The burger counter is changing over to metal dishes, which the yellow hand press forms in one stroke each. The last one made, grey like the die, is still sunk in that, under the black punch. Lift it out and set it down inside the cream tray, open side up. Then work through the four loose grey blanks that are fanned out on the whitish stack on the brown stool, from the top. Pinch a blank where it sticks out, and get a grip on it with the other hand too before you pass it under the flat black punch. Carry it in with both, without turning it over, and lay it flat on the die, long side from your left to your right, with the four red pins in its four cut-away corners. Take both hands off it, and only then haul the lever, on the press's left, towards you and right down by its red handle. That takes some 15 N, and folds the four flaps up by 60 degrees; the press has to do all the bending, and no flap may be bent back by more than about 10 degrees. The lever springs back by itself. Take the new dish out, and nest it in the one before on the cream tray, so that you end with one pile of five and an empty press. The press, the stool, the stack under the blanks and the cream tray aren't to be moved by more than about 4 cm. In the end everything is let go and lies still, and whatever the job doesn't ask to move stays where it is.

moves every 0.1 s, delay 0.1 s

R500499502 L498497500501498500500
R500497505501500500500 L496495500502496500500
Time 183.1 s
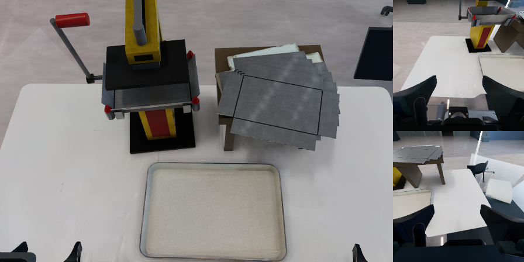C561 R588668278514555582598502481100 L429669284501558581600500499100

R501491516504499499500 L492481506502492500500
R501485527507499499500 L488466511502489500500
R502478540511499498500 L487454531497491500500
R502475548514498498500 L489448549493494500500
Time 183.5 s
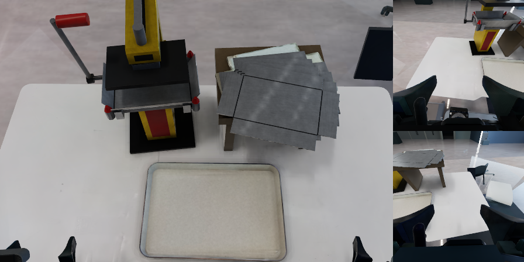C561 R588666282514552584598502482100 L427665284495558581600500506100

R501474552515498498500 L491452567491499501460
R501474552515498498500 L492457577491503502460
R501476548515498498500 L503469584491514508460
R501478545515498498500 L511477586492521514460
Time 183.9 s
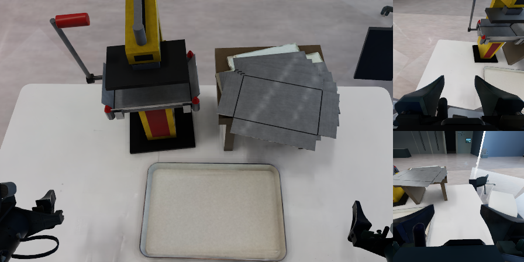C561 R589658299513538592599503485100 L425649306492567573600502509059

R501482540514498497500 L524489584493531521471
R501484537514498497500 L533496580494538525488
R498486533513496493460 L544504573496542527500
R496487531512495489460 L551509568497544528500
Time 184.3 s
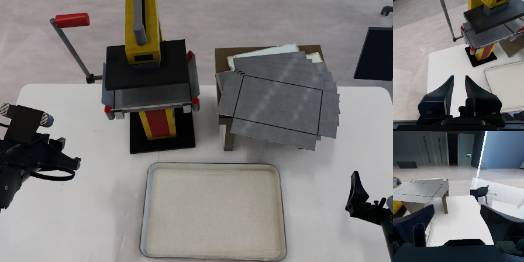C561 R589653310511526596599502488100 L431645329500573568596519480024

R490488528510491480460 L558515559499544528500
R485489526509489472464 L562516551501544527500
R477491523509485462477 L564517539503544526500
R471493520510483456491 L565517530504543525500
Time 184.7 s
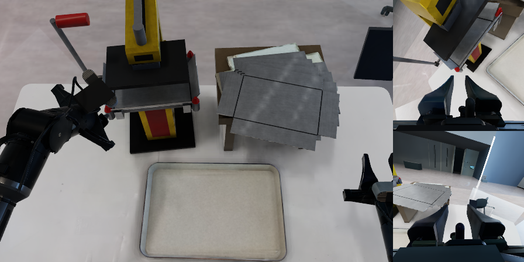C561 R587650320507514599599486494039 L450651348510578562565542437024

R465495516511482453500 L555513518504537521500
R462496513512482451500 L546509510504531518500
R460497509514482451500 L530504504504521512500
R460498506515482452500 L520500502503513507500
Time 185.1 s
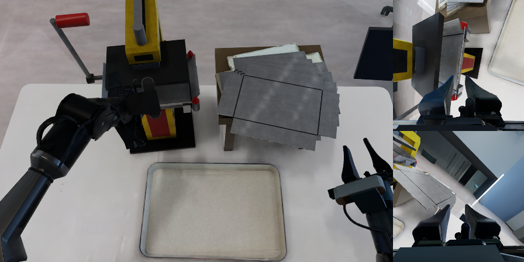C561 R577648326493505600580441509030 L468657354518579558520555419024

R458500501516482453500 L510499503502507503500
R456502498517482453500 L506499503502503501500
R461503495516484458500 L504499503
R467503494515486463500 L503500503
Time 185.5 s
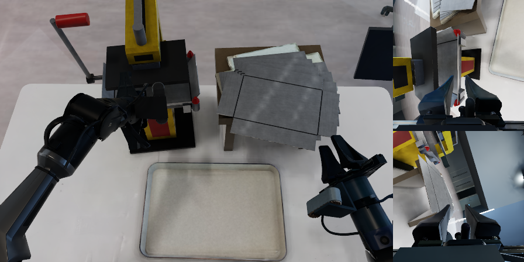C561 R563648327472500596530405508030 L472657354520579558508558419024

R477503495510490475500 L503500503
R485503497507493485500 L503500503
R492502498503497493500 L503500502
R495501499502498497500 L502500501
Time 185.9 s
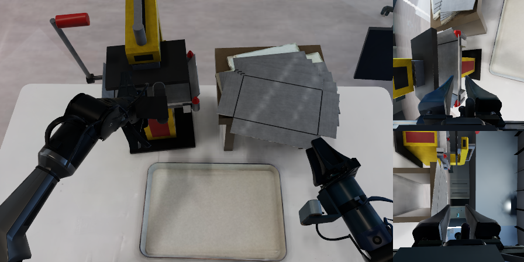C561 R557649326462500593502400500030 L473657354520579558508558419024

R497501500
hold
hold
hold
L502504505497500500500
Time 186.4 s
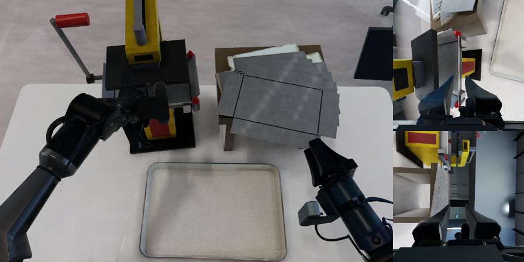C561 R555649325461499592499400499030 L473657355520579558507558419024

L503509509494501499500
L504515511493501499500
L503519510492501499500
L502518508494500499500
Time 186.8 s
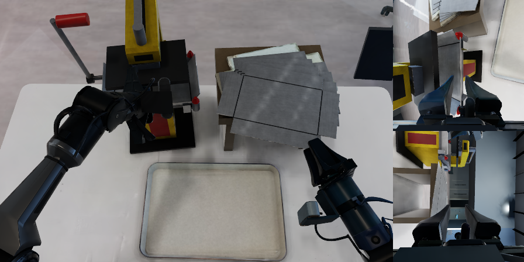C561 R555649326460499592499400499030 L475660358521580556506556417024

L502516507496500499500
L501510504498500499475
L500505502499500499475
L499501501500500499489
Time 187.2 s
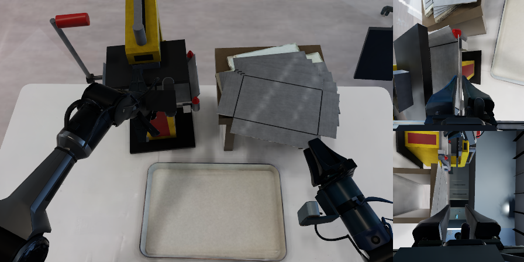C561 R555649326460499592499400499030 L476664360521583552506552415010

hold
hold
hold
L499497500
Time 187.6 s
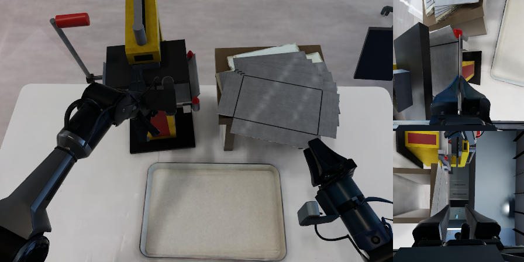C561 R555649326460499592499400499030 L476664360521583552508552415002

L499492500
L499483499499501500498
L498473499
L498468499499500500498
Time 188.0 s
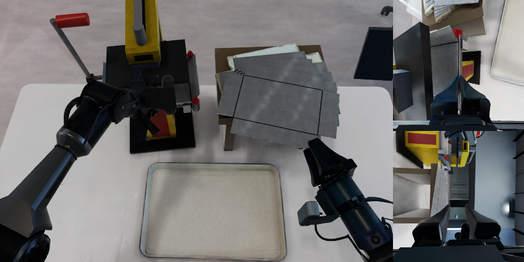C561 R555649326460499592499400499030 L476664360521584550507550414002

L499465499
L499471498
L499478498
L501485491
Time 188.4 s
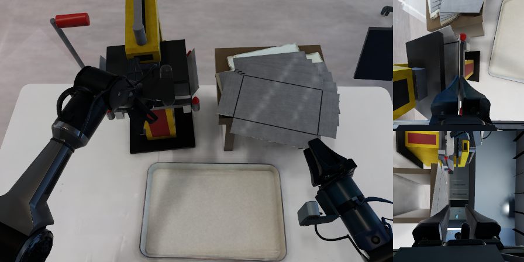C561 R555649326460499592499400499030 L476657360520585548507548412002

L502487483
L503488468503500499498
L505488455503499498498
L506489446502499498498
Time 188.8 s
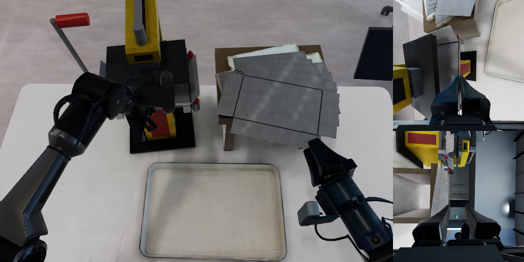C561 R555649326460499592499400499030 L476657353521586547505547412002

L506489445503498498498
L506490443503498498498
L506490443504499498498
L505491447504499498498
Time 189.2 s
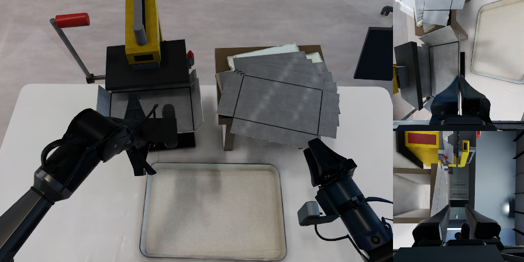C561 R555649326460499592499400499030 L478656335521586547506547412002

L505491452503499499498
L506498460503500499498
L506504467504501499498
L510516472506503499498
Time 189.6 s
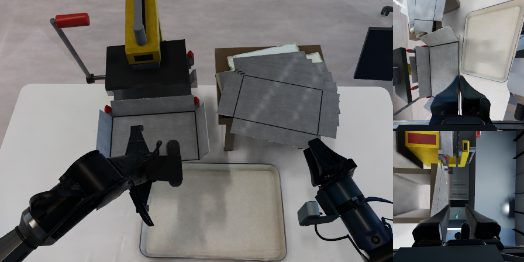C561 R555649326460499592499400499030 L481657318521586547505547412002

L515525474508505499498
L521534476509508498498
L525539476509510497498
L527541478508510496498
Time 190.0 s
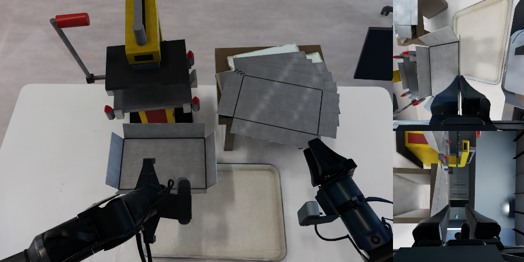C561 R555649326460499592499400499030 L485670308523585548497550414002

L528542480506510496498
L528544484503508496498
L528546487501508497498
L525541491500506497498
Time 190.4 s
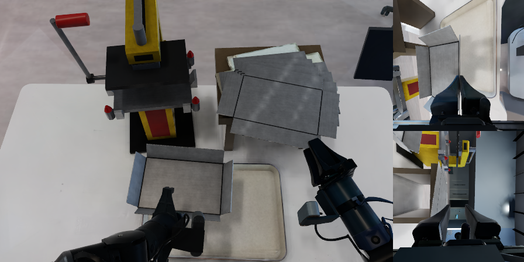C561 R555649326460499592499400499030 L492686300529582549489553416002

L523536493499504497498
L517533496499502498498
L512532498
L506526500
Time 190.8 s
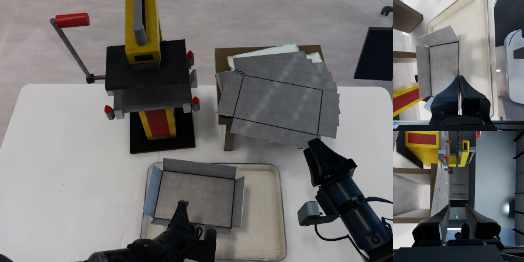C561 R555649326460499592499400499030 L498700298532583545487551415002

L503520501
L502509501
L502502502
L501498502
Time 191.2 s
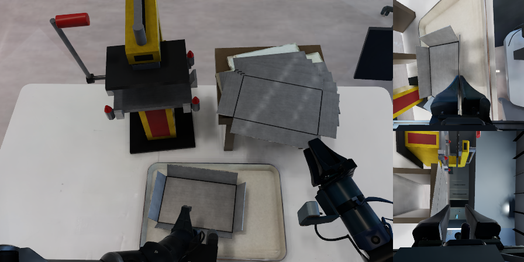C561 R555649326460499592499400499030 L499707297532583544487551415002

L500497502
L500497502
L499497502
L499497502
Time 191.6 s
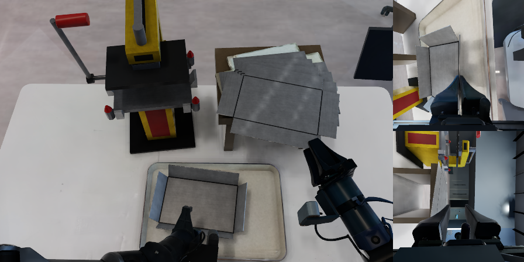C561 R555649326460499592499400499030 L500707297534583544487551415002

L499498502
L498498502
L499498502
hold
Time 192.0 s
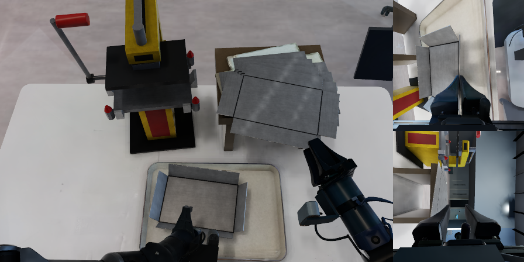C561 R555649326460499592499400499030 L499707297533583545487551415002

hold
hold
hold
R500504501 L500502500
R499508502 L500504499499500499498
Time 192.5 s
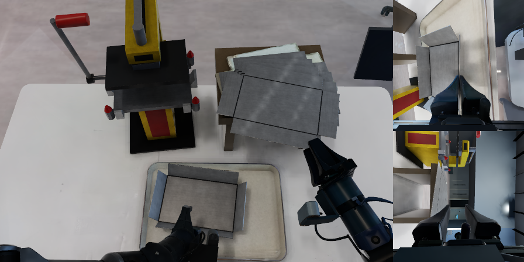C561 R555649326460499592499400499030 L499707298533583545487552415002

R498519504499500501500 L500511498
R497526505500499502500 L500518497497499500498
R496531506500500502500 L501519497497499500498
R495530507 L500518497497500500498
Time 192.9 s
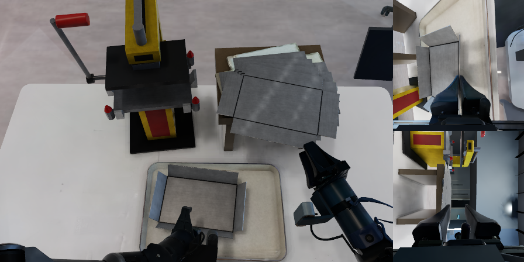C561 R554657327460501592500400501030 L499709297533583546488552415002

R497523508 L500512497498500500514
R499515508502501500500 L499508498498500500511
R501506512 L499506498498499501507
R502503515 L497507498
